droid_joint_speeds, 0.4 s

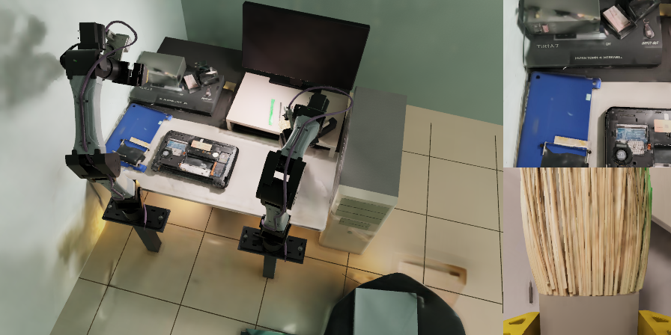R joints -9 84 66 -58 -17 -37, 305 -231 139, 28 25 -93, 51 -85 -8, 45. L joints 15 78 112 -86 10 12, 276 275 375, 62 -2 -78, 0 -100 2, 94. Camera -473 -274 1284, 49 12 -86, 23 -97 0

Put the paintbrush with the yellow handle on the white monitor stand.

[0.00, 0.01, 0.00, 0.00, -0.01, 0.01, 1.00, 0.00, 0.00, 0.00, 0.00, 0.00, 0.00, 0.00]
